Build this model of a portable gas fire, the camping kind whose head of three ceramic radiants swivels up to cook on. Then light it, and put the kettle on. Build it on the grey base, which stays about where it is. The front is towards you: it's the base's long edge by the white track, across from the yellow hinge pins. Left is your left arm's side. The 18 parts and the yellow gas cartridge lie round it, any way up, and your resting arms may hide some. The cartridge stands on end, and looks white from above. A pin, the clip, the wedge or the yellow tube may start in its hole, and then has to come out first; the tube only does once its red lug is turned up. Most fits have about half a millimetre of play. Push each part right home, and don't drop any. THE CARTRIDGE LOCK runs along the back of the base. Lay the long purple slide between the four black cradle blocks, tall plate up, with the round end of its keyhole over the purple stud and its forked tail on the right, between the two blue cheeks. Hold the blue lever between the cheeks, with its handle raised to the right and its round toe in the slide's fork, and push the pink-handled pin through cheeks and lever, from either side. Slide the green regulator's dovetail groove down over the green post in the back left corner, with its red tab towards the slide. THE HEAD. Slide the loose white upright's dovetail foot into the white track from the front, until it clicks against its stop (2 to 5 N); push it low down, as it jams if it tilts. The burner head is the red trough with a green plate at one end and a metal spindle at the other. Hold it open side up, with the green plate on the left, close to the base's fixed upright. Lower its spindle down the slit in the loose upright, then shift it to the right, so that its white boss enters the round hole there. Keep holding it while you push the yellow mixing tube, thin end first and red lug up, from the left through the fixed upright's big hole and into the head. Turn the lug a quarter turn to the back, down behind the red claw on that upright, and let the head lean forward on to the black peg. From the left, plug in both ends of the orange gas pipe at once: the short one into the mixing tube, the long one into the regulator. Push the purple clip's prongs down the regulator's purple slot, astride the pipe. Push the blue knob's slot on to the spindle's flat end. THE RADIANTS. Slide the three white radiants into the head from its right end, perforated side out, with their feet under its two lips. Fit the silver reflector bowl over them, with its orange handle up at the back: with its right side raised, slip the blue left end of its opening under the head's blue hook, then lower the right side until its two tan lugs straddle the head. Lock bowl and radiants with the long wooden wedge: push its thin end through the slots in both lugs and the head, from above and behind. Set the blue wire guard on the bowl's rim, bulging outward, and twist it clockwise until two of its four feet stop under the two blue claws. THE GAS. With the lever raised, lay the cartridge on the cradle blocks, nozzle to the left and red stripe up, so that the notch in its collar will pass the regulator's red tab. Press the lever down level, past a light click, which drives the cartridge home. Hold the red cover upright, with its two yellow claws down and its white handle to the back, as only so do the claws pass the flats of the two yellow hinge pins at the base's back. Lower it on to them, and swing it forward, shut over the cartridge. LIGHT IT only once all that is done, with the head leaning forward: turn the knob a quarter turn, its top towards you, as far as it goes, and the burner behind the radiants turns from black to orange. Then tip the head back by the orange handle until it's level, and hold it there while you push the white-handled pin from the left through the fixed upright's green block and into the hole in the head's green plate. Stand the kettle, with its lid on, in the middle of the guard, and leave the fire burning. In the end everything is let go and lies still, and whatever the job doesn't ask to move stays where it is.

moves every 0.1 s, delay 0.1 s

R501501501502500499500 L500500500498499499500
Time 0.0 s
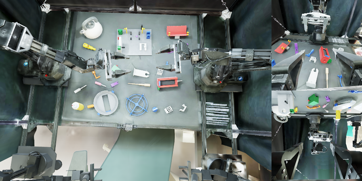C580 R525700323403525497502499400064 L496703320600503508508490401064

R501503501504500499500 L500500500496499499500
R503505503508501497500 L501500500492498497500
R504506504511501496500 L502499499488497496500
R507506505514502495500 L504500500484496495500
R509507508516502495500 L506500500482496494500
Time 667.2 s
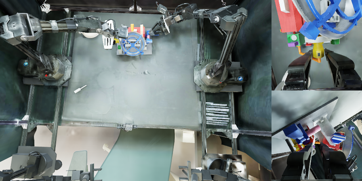C580 R521738379413542473501447415014 L470738367525596512498513401026

L501499499484499499490
L501499499488499499490
L501499499491499500490
L501500501495499500490
hold
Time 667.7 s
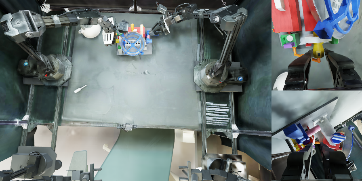C580 R521738379413542473501447415014 L470738366525597496499496400026

hold
hold
hold
hold
hold
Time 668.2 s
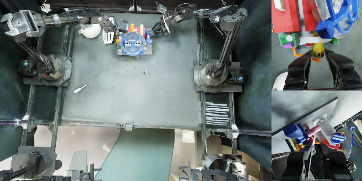C580 R521738379413542473501447415014 L470738366525597494499494400026

L501500501499500500515
L501500500500500500515
L500500500500500500513
L502497501
L502497501
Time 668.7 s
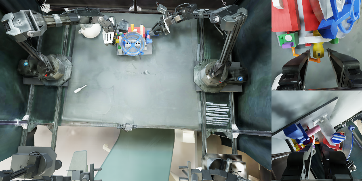C580 R521738379413542473501447415014 L470738366524597493499493400039

L501498501
L501498501
L501498500
L501498500
L500498500
L500498500
L500498500
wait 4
R500500499500499499500 L499496500
R500500500499498497500 L498493500
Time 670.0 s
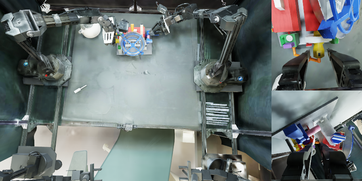C580 R521738379413542473501447415014 L470738366525597493499493400039

R500499499498495494500 L497484501499499500500
R499497499498493492500 L497478502497498499500
R500494498498490490534 L498476504493495498500
R499492495498488488534 L498476506490492497500
R499490492498487487521 L502479508486490496500
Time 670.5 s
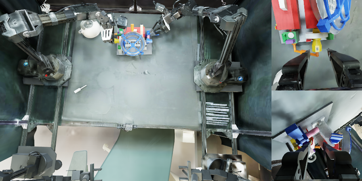C580 R522738379422550464500441419035 L469731366525596489502488401039

R499489491498486486500 L506480509484489495500
R500489490498486486500 L510483511483489495500
R500488490498486487500 L512488511482489496500
R500489490497486486500 L513489513481489496500
R500491491497486486500 L515490514481488496500
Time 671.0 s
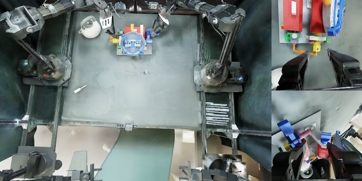C580 R524733375442562447501436423047 L472722370535590472515465407039

R500493491497486486500 L515491516481488496500
R500495492496487486500 L516492516481488496500
R499497494496488487500 L516493516481488496500
R498498495497489489500 L516493516482489496500
R497500497499493494500 L511495511487492497500
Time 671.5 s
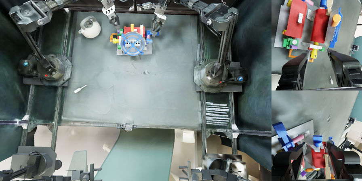C580 R525729372464568436500431428047 L478718376544579458527443422039

R497501498500495496500 L510497509488493497500
R496501499500497498500 L510497509488493497500
R497502499499497498500 L510497509488493497500
R496502499 L508497508488492497500
R496502499 L508497507488492497500
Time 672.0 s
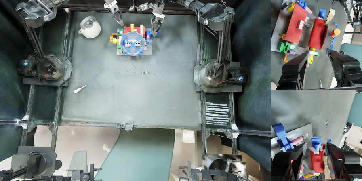C580 R526729372474568432500429429047 L482716380552569450532430437039

R495502499 L508497507487492497500
R495502498 L505498506491495497500
R496501498 L504499505490494497500
R498500499 L505498505488493497500
L504500504488493498500
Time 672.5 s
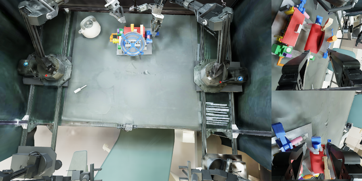C580 R525729371475568431500429429047 L485714382561559446535420452039

L502501502490495498500
L500502500494497499500
L499504499496498500500
L499504498497499500500
L499504499497499500500
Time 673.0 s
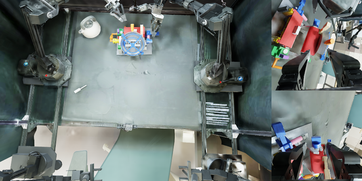C580 R525729371475568431500429429047 L486713383565553445536416460039

L499503499497499500500
L499503500
L499502500
hold
hold
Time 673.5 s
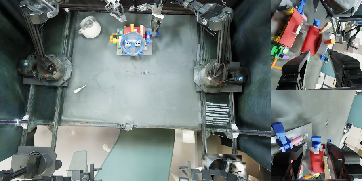C580 R525729371475568431500429429047 L486714383565552445536415462039

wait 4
R500502499
R499504497
R498507494499501500500
R497511489
R497513486
R497512486
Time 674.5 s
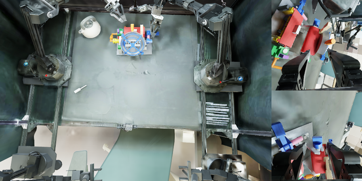C580 R524731371473568432499429429047 L486714383565552445536415463039

R497510487499499500500
R498508489
R499508490499500500494
R499508489499499500494
R499507490
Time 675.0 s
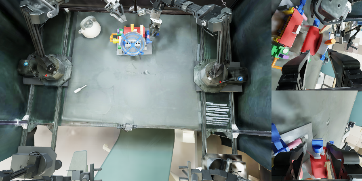C580 R522734367473568432499429430044 L486714383565552445536415463039

R499506491
R500505492
R501504494
R501503495
R501503495
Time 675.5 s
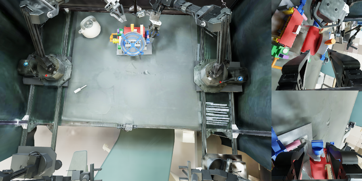C580 R522736366473568432500429430042 L486714383565552445536415463039

R501502495
R501503495
R500502496
R500501498
R500500499
hold
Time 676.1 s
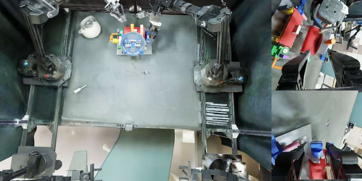C580 R522736365474567431500428430042 L486714383565552445536415463039

hold
R501500500499501500460
R500500500500500500460
R500500500500500500473
R500500501500500500474
R500500500500500500474
R500500500500500500474
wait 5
R500500500502500500490
R500500500504500500490
R500500501510500500490
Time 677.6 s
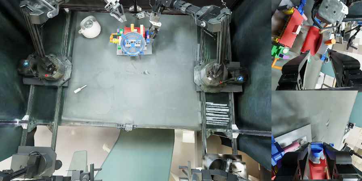C580 R522736365474567431500428430027 L486714383565552445536415463039

R500500501516500500490
R499500501520500501490
R500500501522500501490
R500500501523500501490
R500500502524500500490
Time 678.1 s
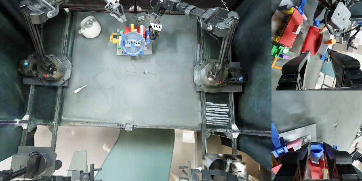C580 R522736365473582449500447415027 L486714383565552445536415463039

R499500502524500500490
R499500502524500500490
R499500502524500501490
R499500502523500501490
R499500502523500501490
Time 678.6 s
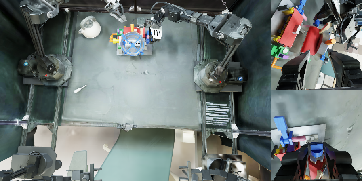C580 R522737366473594480501480402027 L486714383565552445536415463039

R500500501523501501490
R500500502523500501490
R499500502524499501490
R499500502524499501490
R500500502523499501490
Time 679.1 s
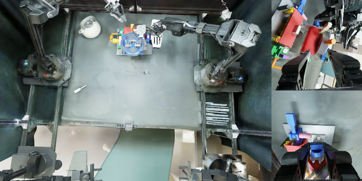C580 R522737366473595513500514401027 L486714383565552445536415463039

R500500502523499501490
R499500502523499501490
R499500502524498500490
R500500502524497500490
R500500502524497500490
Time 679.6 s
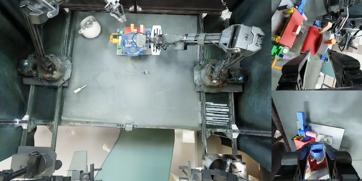C580 R522736367473587542498543410027 L486714383565552445536415463039

R500500502524497499490
R499500503522498499490
R498500503519498499490
R499500503513498500490
R499501502507498499490
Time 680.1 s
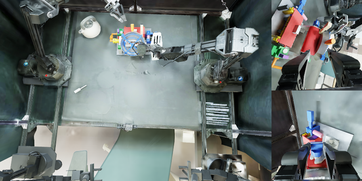C580 R522736367473568568499570429027 L486714383565552445536415463039

R499501502
R498500501500500500490
hold
hold
hold
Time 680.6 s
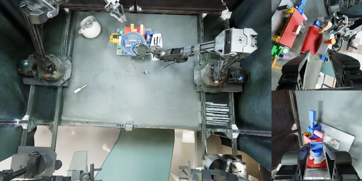C580 R522736367472566570501573431027 L486714383565552445536415463039

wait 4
R500501501499500500515
R500500501499500500515
R500500501500500500513
hold
hold
hold
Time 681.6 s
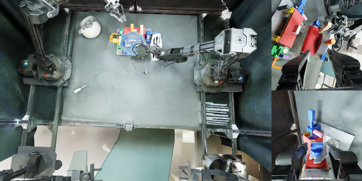C580 R522736367472567569501572431041 L486714383565552445536415463039

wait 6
R501498497 L500501499501501502500
R502495495 L498501498502502503500
R504486490 L494502491505503507500
R505478485 L490502485507505510500
R503473484 L484501474509506511500
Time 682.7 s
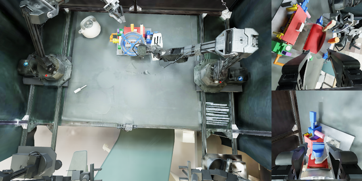C580 R523734367474566570500573431041 L484716382561557445541418460039

R503473486 L479502467509506512500
R502479490 L482503472508505510500
R499484493 L480504472507504508500
R498488495 L477506469506504508500
R497489495 L476506467506504509500
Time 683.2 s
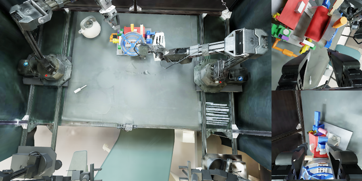C580 R524726363474567570501572431041 L476718371548571448548430448039

R498491496 L476507466506504509500
R498494496 L475508464506504508500
R497496496 L475508466505503508500
R497496496 L474509466505503508500
R497496496 L474510466505504508500
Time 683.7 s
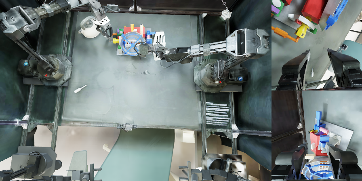C580 R524725363474567570500572431041 L465720357537580452553440440039

R498497496 L475510468505503507500
R499498497 L475511467504503507500
L474512467504503507500
L474512467504503507500
L474513467505503508500
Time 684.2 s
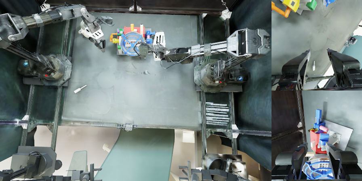C580 R524724362473566569500572431041 L454723343527586456556449434039

L473514468505503508500
L474514468505504508500
L473515468504504508500
L473515468504504508500
L474515470504504508500
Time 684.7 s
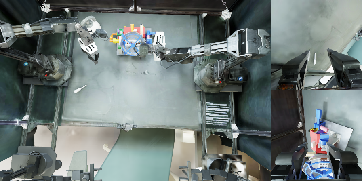C580 R524724362473566569500572431041 L445726331518590461557458429039

L473516470505504509500
L473517470506504509500
L473517470506504509500
L473518470506504509500
L472520471506504510500
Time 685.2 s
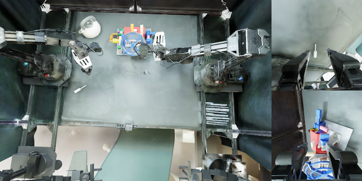C580 R524724362472566569500572431041 L433731315506594467558470424039

L473520473506504510500
L474521474507505510500
L476521477507505510500
L478521481507505510500
L483517488505504508500
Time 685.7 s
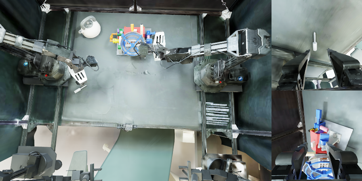C580 R524724362472566569500572431041 L423737303494596474556482419039

L486516492505503507500
L487516494505502508500
L488516495506503507500
L489514496505503507500
L491513498505502506500
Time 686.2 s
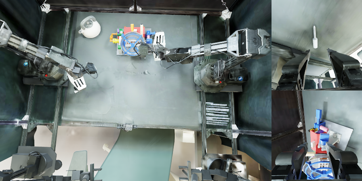C580 R524724362472566569500572431041 L418742298485597480554491416039

L492512499504501505500
L493512499504502505500
L492512499504502506500
L493511500504502505500
L496508501504501503500
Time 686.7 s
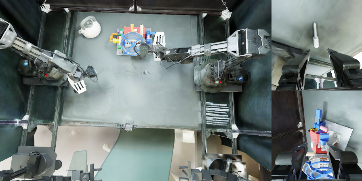C580 R524724362472566569500572431041 L416745296479596483553496415039

L498506502503501502500
L498505503502501502500
L499504503
L499504503
L499503502
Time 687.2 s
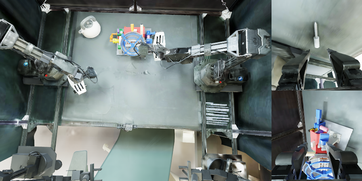C580 R524724362472566569500572431041 L415746296478596485552499415039

L500502501
hold
hold
hold
hold
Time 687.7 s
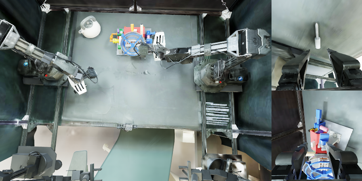C580 R524724362472566569500572431041 L415746297477596486552500415039

L500502499
L499504499
L498509499501499499500
L496513499
L493515499
L493514499
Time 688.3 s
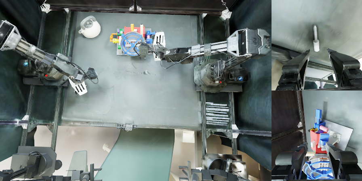C580 R524724362472566569500572431041 L415749296479597486552499415039

L492512500
L493510500
L493510500500499501491
L493510500500499501491
L493509500501500501494
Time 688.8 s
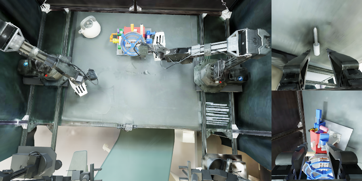C580 R524724362472566569500572431041 L415753295479597486553499415034

L494507501
L494505501
L494503502
L494502502
L495502502
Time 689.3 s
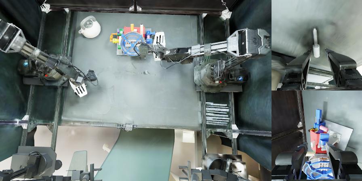C580 R524724362472566569500572431041 L414755295480597486553499415031

L495502501
L496502501
L497501501
hold
hold
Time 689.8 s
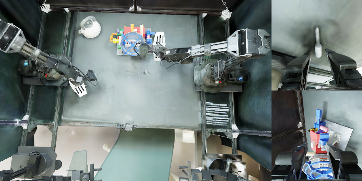C580 R524724362472566569500572431041 L413756295479597487553500415031

hold
hold
L500500500500500500469
L500500500500500500469
L500500500500500500483
L500500500500500500487
